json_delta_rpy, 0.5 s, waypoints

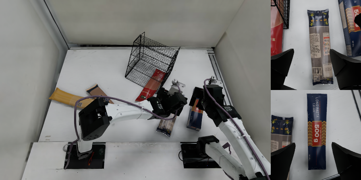R 229 -318 126, 67 -26 -70, -34 -94 2, 87. L 230 -144 122, 67 -40 -63, -50 -86 2, 87. Camera -109 45 854, 50 0 -87, -1 -100 0

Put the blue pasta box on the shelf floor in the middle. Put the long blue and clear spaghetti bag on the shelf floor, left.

{"right": {"position": {"x": 0.4, "y": 0.1, "z": 1.1}, "rotation": {"roll": 0.0, "pitch": -0.2, "yaw": 0.0}, "grip": 1.00}, "left": {"position": {"x": -27.6, "y": -19.4, "z": -14.8}, "rotation": {"roll": 3.3, "pitch": 0.6, "yaw": 4.0}}}
